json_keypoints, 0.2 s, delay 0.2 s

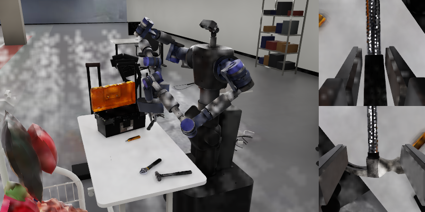R 359 24 243, 10 14 -99, 82 -57 0, 48. L 403 90 197, -25 -34 -91, -82 57 1, 21. Camera 942 1674 901, -32 -88 -34, -94 34 0
{"right": {"points": [346.6, 7.5, 361.0, 330.8, 43.5, 242.6, 386.7, 4.6, 242.9]}, "left": {"points": [432.2, 130.8, 306.0, 385.7, 101.9, 197.3, 419.5, 78.8, 196.7]}}

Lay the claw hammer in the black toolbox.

{"right": {"points": [351.7, 11.4, 334.1, 338.0, 45.3, 216.1, 387.2, 13.2, 215.8]}, "left": {"points": [432.2, 130.8, 306.0, 394.3, 96.0, 197.2, 410.8, 84.7, 196.9]}}
